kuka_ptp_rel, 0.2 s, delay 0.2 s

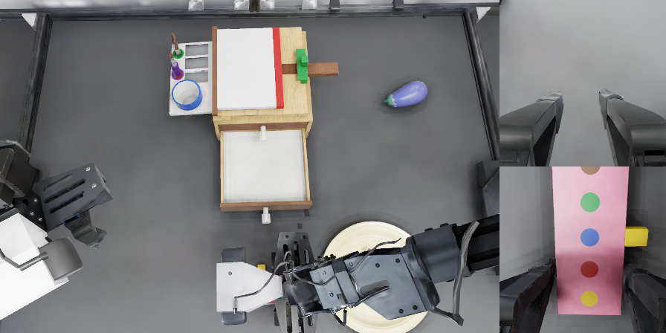R joints 16 24 17 -5 37 18, -108 -30 15, -1 23 -97, 100 1 0, 48. L joints -2 -25 35 -18 71 63, -65 211 207, -29 -17 -94, -50 87 0, 27. Camera -116 8 679, 30 1 -95, -1 -100 -1

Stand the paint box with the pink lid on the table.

R: PTP_REL {A1 0.32, A2 -0.01, A3 0.17, A4 0.02, A5 0.08, A6 0.27}
R: GRIP(39.8)
